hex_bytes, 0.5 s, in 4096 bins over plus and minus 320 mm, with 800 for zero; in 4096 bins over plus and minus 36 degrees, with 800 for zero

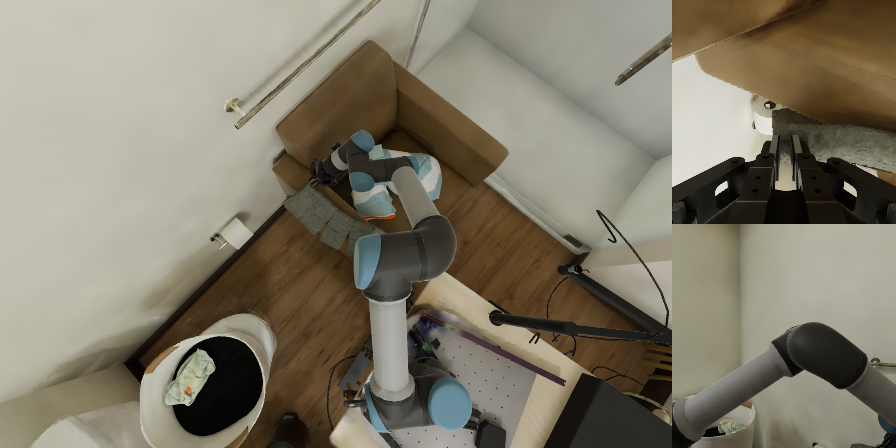R -90 1148 432, -63 75 -20, 70 43 -57, 10. Camera 1102, 0 98 22, 100 0 0

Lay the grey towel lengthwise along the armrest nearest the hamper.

8A38007E87CC7F3862FF5
